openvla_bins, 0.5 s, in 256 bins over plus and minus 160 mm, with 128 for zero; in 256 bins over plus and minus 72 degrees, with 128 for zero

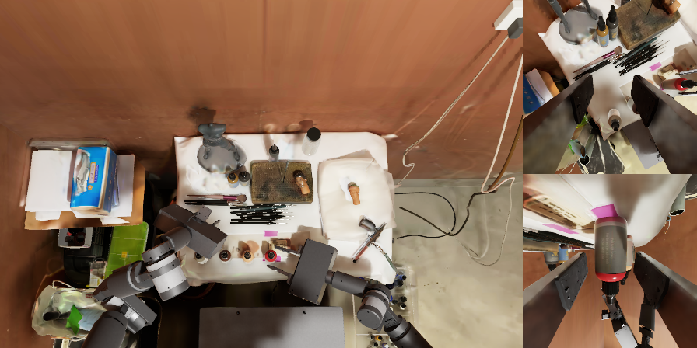R 41 240 1256, -87 -23 43, -36 90 -26, 50. L -140 121 1157, 22 -11 97, 86 49 -14, 43. Camera 1322, 0 -28 -96

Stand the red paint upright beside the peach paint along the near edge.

160 122 85 128 128 128 149 128 128 128 128 128 128 126
